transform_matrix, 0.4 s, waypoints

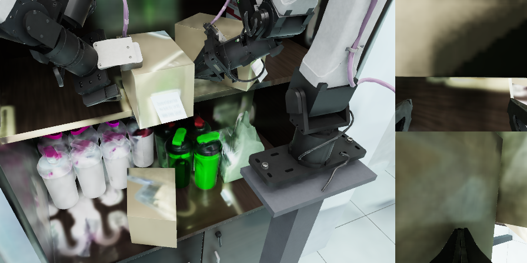R 285 -212 510, 50 68 -53, 11 -66 -74, 0. L 318 -49 512, 49 -52 -70, -81 3 -59, 85. Camera -287 29 830, 72 -33 -61, -40 -92 3
right matrix: 0.859 0.114 0.499 0.285 -0.308 -0.663 0.682 -0.212 0.408 -0.740 -0.535 0.510; gripper: 0.000
left matrix: -0.332 -0.807 0.489 0.318 -0.852 0.035 -0.522 -0.049 0.404 -0.590 -0.699 0.512; gripper: 0.085

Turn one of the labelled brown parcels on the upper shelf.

right matrix: 0.860 0.113 0.498 0.285 -0.307 -0.664 0.681 -0.212 0.408 -0.739 -0.536 0.510
left matrix: -0.340 -0.817 0.466 0.315 -0.834 0.033 -0.550 -0.060 0.434 -0.576 -0.692 0.513; gripper: 0.084
